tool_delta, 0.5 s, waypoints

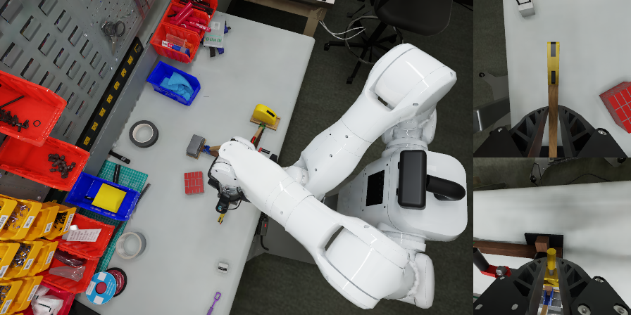R 75 899 190, -35 89 30, -41 14 -90, 9. L -23 851 88, -4 98 -21, -92 5 40, 11. Camera 966, 0 96 27, 100 0 0

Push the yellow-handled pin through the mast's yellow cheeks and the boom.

R489500504500500501491 L500500500500500500489
